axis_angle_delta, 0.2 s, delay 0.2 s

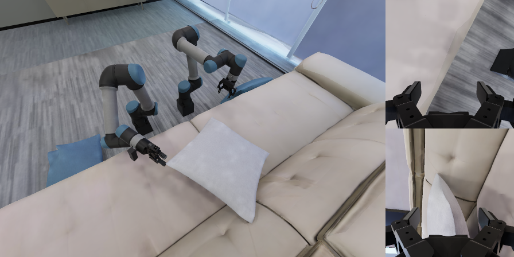R 665 -211 583, 89 44 -10, -2 -19 -98, 80. L 368 413 474, -5 -19 -98, -89 -44 13, 74. Camera 932 -208 1243, -46 27 -85, 51 86 0

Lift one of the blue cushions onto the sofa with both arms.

right position: -7.1 0.0 2.2; rotation: -0.82 0.07 0.57 5.8; gripper: 7.7
left position: -2.4 17.5 1.7; rotation: -0.37 -0.59 -0.72 22.2; gripper: 6.4
